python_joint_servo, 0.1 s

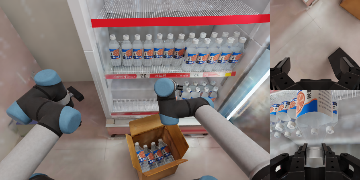R joints -176 -101 125 -156 -116 196, 496 -240 614, 63 -39 -67, 41 90 -13, 23. L joints -205 -116 116 -89 -90 19, 330 298 590, -2 0 -100, -69 -73 1, 85. Camera -59 0 1216, 67 -3 -74, -7 -100 -2
right.servo_j([-3.065, -1.763, 2.181, -2.715, -2.024, 3.416])
right.gripper.move(0.023)
left.servo_j([-3.573, -2.018, 2.023, -1.555, -1.575, 0.325])
left.gripper.move(0.085)

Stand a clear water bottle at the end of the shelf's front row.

right.servo_j([-3.091, -1.495, 2.188, -3.077, -2.156, 3.503])
right.gripper.move(0.000)
